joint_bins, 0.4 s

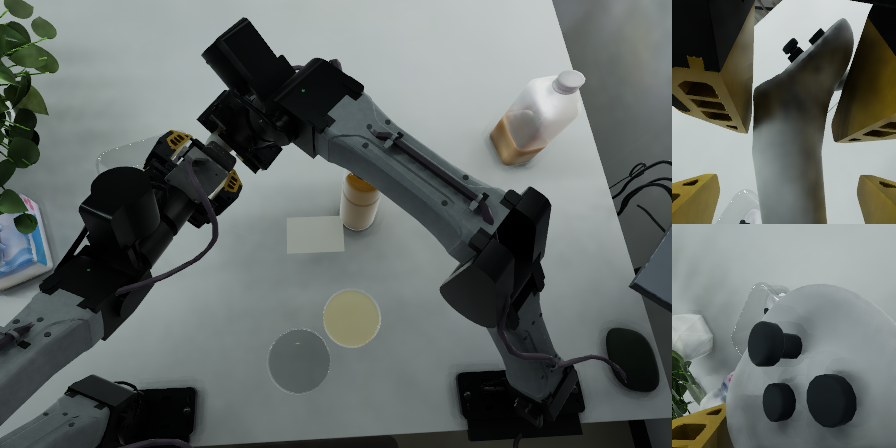R joints 47 132 131 -53 -8 85, 381 135 187, 30 54 -79, -47 -63 -62, 48. L joints -23 69 31 16 -1 31, 351 166 179, 87 -34 -36, -48 -72 -49, 70. Camera 47 5 719, 34 -4 -94, -5 -100 3

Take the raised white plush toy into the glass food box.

128 129 128 128 128 128 12 127 128 128 128 127 128 81
